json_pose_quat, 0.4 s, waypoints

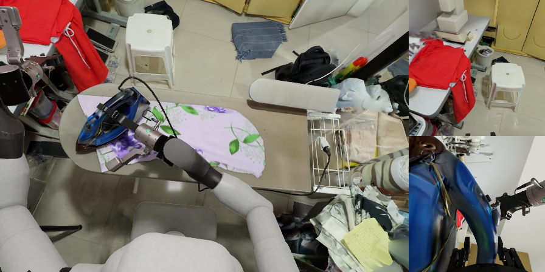R 450 277 126, 44 89 -12, -5 16 99, 40. L 595 478 158, 77 18 -62, 23 -97 0, 32. Camera 150 20 863, 33 -8 -94, 9 -99 12
{"right": {"position": [0.450, 0.277, 0.126], "rotation": [0.188, 0.131, 0.738, 0.635], "gripper": 0.040}, "left": {"position": [0.595, 0.478, 0.158], "rotation": [0.049, -0.894, -0.103, -0.434], "gripper": 0.032}}

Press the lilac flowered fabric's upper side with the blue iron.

{"right": {"position": [0.448, 0.277, 0.119], "rotation": [0.184, 0.132, 0.740, 0.633], "gripper": 0.000}}
